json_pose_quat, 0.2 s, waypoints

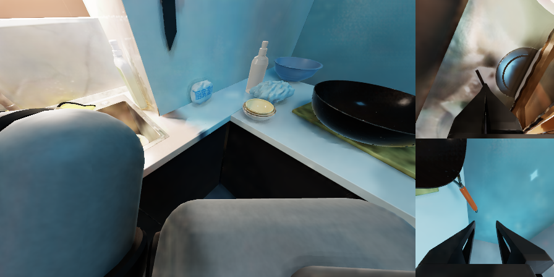R 215 -536 236, 49 -86 -13, 19 -4 98, 41. L 345 617 -189, 19 -12 -97, -26 -96 6, 0. Base. Camera 63 61 311, 70 -1 -72, -1 -100 0
{"right": {"position": [0.215, -0.536, 0.236], "rotation": [0.649, 0.710, 0.245, 0.121], "gripper": 0.041}, "left": {"position": [0.345, 0.617, -0.189], "rotation": [0.045, 0.985, -0.130, 0.102], "gripper": 0.000}, "base": [0.000, 0.000, 0.000]}

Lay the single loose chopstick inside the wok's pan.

{"right": {"position": [0.215, -0.537, 0.236], "rotation": [0.648, 0.711, 0.245, 0.121], "gripper": 0.042}, "left": {"position": [0.337, 0.621, -0.184], "rotation": [0.038, 0.993, -0.059, 0.090]}, "base": [0.000, 0.000, 0.001]}
